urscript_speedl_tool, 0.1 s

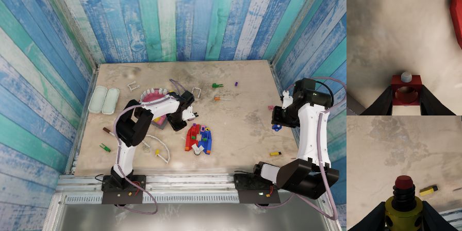R 430 729 384, 5 98 20, 96 0 -26, 36. L -1 906 454, 0 100 0, 50 0 -87, 28. Camera 924, -2 86 50, 100 2 0

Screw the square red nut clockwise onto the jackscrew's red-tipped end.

speedl(in_tool([0.000, 0.000, 0.000, 0.00, 0.00, 0.00]), a=5) # right
rq_move(255) # right
speedl(in_tool([0.008, 0.005, -0.019, 0.00, 0.00, 0.09]), a=5) # left
rq_move(202) # left
